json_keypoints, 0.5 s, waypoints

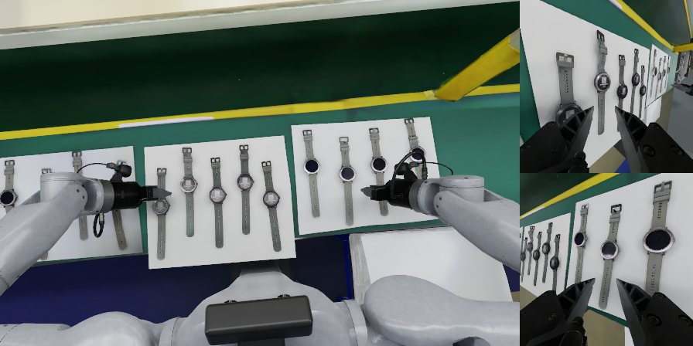R 231 -306 82, 22 45 -87, 6 -89 -45, 32. L 266 233 80, 2 -65 -76, -3 -76 65, 32. Camera 159 -9 990, 16 -2 -99, -10 -100 0
{"right": {"points": [204.7, -359.2, 186.5, 230.1, -282.7, 93.9, 232.9, -328.7, 71.0]}, "left": {"points": [264.0, 310.4, 171.0, 265.2, 212.9, 96.3, 267.0, 252.6, 62.7]}}

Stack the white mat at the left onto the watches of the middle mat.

{"right": {"points": [175.9, -249.8, 173.8, 183.1, -154.0, 97.1, 184.6, -195.1, 64.1]}, "left": {"points": [163.9, 383.4, 160.7, 163.9, 278.8, 96.3, 164.5, 315.4, 58.4]}}
